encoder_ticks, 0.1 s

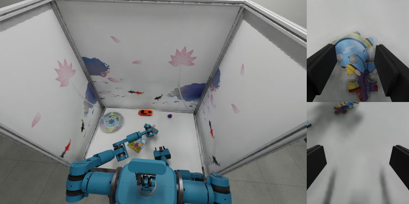R joints 115 -88 2 110 -24 -94 -109, 374 -73 59, 76 19 -63, 25 -97 1, 72. L joints -124 -108 152 -69 -7 83 -38, 577 8 31, 36 -15 -92, -45 -89 -3, 44. Camera -83 -29 1294, 65 4 -76, 8 -100 1
3355,1044,2073,3295,1771,974,811,72,633,817,3773,1266,1968,2988,1621,44

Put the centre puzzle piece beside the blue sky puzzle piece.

3355,1044,2073,3295,1771,974,811,72,637,811,3766,1273,1973,2988,1623,44
